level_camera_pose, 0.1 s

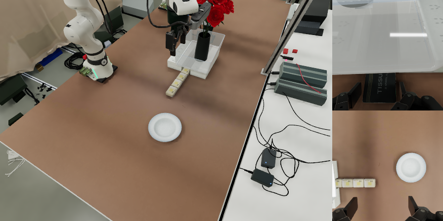R 37 446 622, 2 100 -2, -48 -1 -88, 88. L 264 849 1222, -27 82 -51, -88 -1 47, 68. Camera 872, -2 81 58, 100 2 0
R509611405502600498452499412088 L566712555473582449412499547068

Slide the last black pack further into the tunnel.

L567712559471580447412499547068
